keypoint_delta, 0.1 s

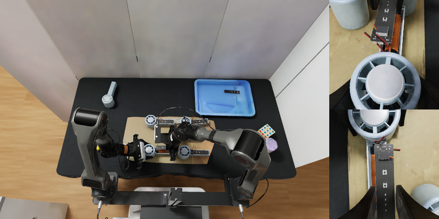R 16 942 282, -25 97 -1, 0 1 100, 20. L -76 984 273, 79 60 12, 16 0 -99, 59. Camera 1013, 0 89 46, 100 0 0

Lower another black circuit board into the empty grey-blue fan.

R497506494502500507502500495 L500500500493500541506500459
